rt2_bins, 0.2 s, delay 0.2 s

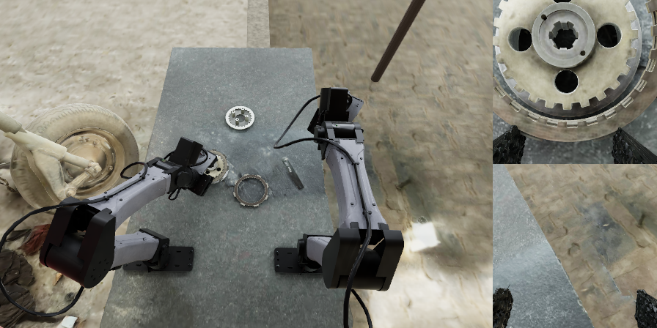R 331 -290 203, 58 -38 -72, -55 -84 0, 84. L 241 115 35, 35 -17 -92, -52 -86 -4, 59. Camera -129 -41 842, 47 1 -88, 1 -100 0

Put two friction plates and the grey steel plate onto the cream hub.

0 128 128 128 128 128 128 26 128 128 128 128 128 128 131
